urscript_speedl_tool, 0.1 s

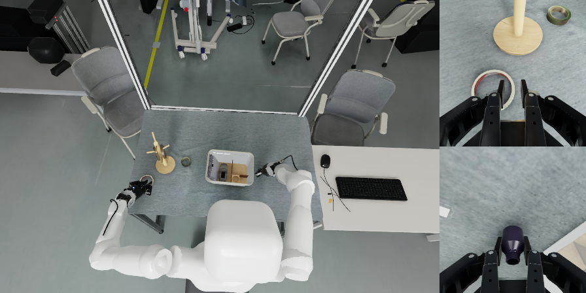R 279 1259 521, -18 93 32, -88 -1 -47, 34. L -380 1226 430, 27 69 67, 93 0 -37, 26. Camera 1291, 2 88 48, 100 -2 0

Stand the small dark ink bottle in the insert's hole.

speedl(in_tool([-0.041, -0.005, -0.051, 0.05, -0.06, -0.01]), a=5) # right
rq_move(182) # right
speedl(in_tool([0.000, 0.000, 0.000, 0.00, 0.00, 0.00]), a=5) # left
rq_move(180) # left
